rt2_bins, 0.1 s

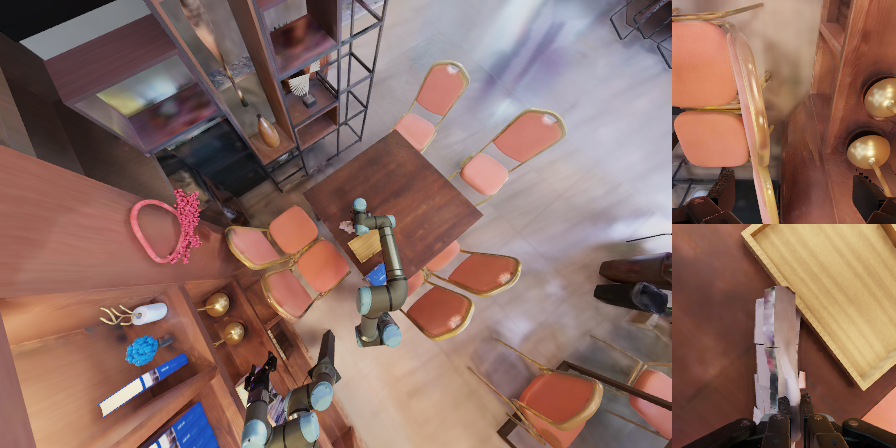R 670 -501 149, -9 8 -99, -75 65 12, 9. L 370 311 431, 49 0 -87, -1 100 -1, 87. Camera 488 -211 1445, 19 -14 -97, -59 -80 0

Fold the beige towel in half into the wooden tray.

0 121 126 134 127 126 142 255 128 128 128 128 128 128 1
